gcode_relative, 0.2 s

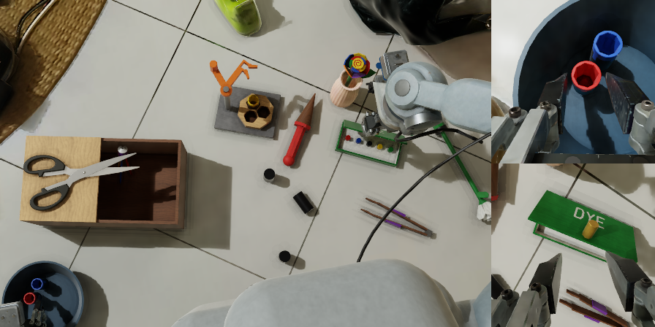R 353 -260 126, -1 0 -100, 1 -100 0, 41. L 141 497 47, 58 1 -82, 0 -100 -1, 34. Camera 115 53 1435, 16 -3 -99, -17 -99 0

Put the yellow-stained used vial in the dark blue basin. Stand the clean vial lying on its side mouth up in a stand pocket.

T1 G91 G1 X-32.1 Y38.3 Z-16.0 A1.1 B-7.2 C6.5 S41.6
T2 G91 G1 X-3.0 Y-0.6 Z13.3 A0.0 B0.0 C-0.2 S34.7
